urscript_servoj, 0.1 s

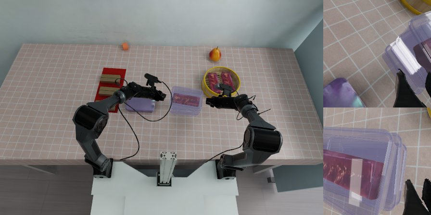R joints -9 85 -41 53 38 -45, 320 -236 106, 45 43 -78, 6 -89 -46, 15. L joints -27 100 -62 -60 28 55, 351 17 124, 33 -64 -69, -62 -70 35, 28. Camera -183 18 999, 46 0 -89, 1 -100 1
servoj([-0.1575, 1.4787, -0.7161, 0.9336, 0.6585, -0.7838]) # right
rq_move(217) # right
servoj([-0.4703, 1.7457, -1.0734, -1.0530, 0.4965, 0.9559]) # left
rq_move(184) # left

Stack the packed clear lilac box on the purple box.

rq_move(219) # right
servoj([-0.5411, 1.8184, -1.1175, -0.9222, 0.3668, 0.5486]) # left
rq_move(220) # left
